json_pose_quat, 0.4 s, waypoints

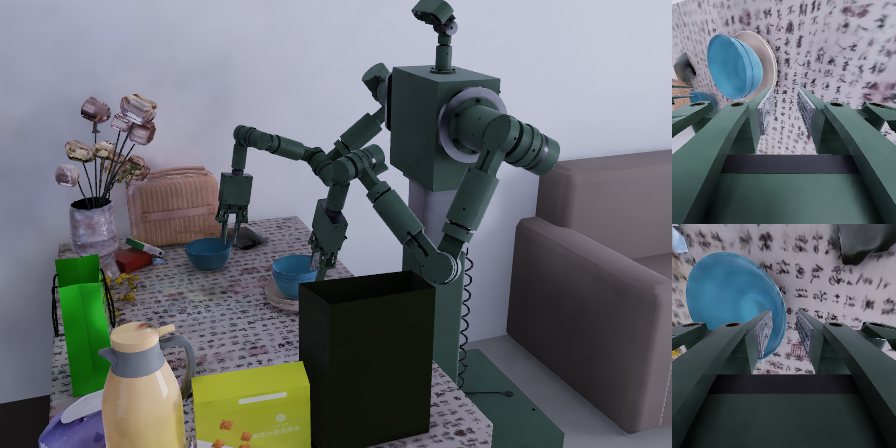R 591 -381 83, 17 3 -98, -97 -17 -18, 30. L 453 151 176, 5 -45 -89, -13 88 -45, 30. Base. Camera 915 1727 903, -29 -89 -34, -95 31 0
{"right": {"position": [0.591, -0.381, 0.083], "rotation": [0.067, -0.763, 0.641, -0.057], "gripper": 0.030}, "left": {"position": [0.453, 0.151, 0.176], "rotation": [0.011, -0.069, 0.970, -0.233], "gripper": 0.030}, "base": [0.000, 0.000, 0.000]}

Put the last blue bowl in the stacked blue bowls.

{"right": {"position": [0.593, -0.380, 0.072], "rotation": [0.067, -0.764, 0.640, -0.056], "gripper": 0.010}, "left": {"rotation": [0.011, -0.074, 0.969, -0.235], "gripper": 0.033}}
